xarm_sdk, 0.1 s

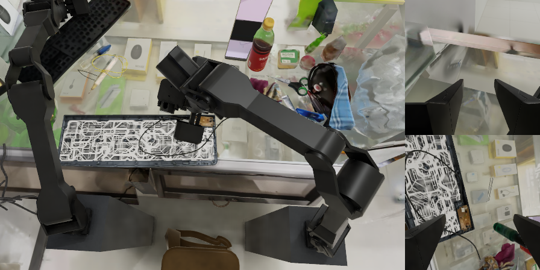R 284 31 148, 35 23 -91, 93 -18 32, 85. L 681 487 27, 80 20 -57, 25 -97 0, 38. Camera -26 -10 785, 34 1 -94, 5 -100 1
right.set_servo_cartesian([284.4, 30.7, 147.9, 160.7, -15.8, 84.6])
right.set_gripper_position(842)
left.set_servo_cartesian([681.2, 486.7, 26.9, -179.7, -55.2, 14.0])
left.set_gripper_position(375)

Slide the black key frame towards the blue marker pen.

right.set_servo_cartesian([284.4, 30.7, 148.0, 160.7, -15.8, 84.5])
right.set_gripper_position(848)
left.set_servo_cartesian([681.0, 486.9, 22.8, -180.2, -55.1, 14.4])
left.set_gripper_position(373)
